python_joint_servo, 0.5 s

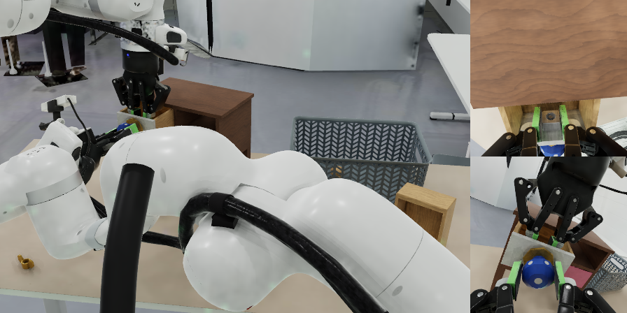R joints 71 57 -9 -55 -81 95 92, 556 200 203, 93 -38 0, -35 -86 37, 39. L joints -30 23 11 -77 -3 93 3, 606 179 205, -10 3 -99, -37 -93 1, 22. Camera -410 -157 671, 88 12 -46, 13 -99 0
right.servo_j([1.238, 0.995, -0.155, -0.963, -1.416, 1.655, 1.609])
right.gripper.move(0.039)
left.servo_j([-0.518, 0.398, 0.187, -1.336, -0.045, 1.619, 0.054])
left.gripper.move(0.022)

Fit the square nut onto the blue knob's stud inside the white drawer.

right.servo_j([1.248, 0.967, -0.177, -1.009, -1.407, 1.685, 2.038])
right.gripper.move(0.000)
left.servo_j([-0.519, 0.396, 0.187, -1.341, -0.045, 1.621, 0.054])
left.gripper.move(0.000)
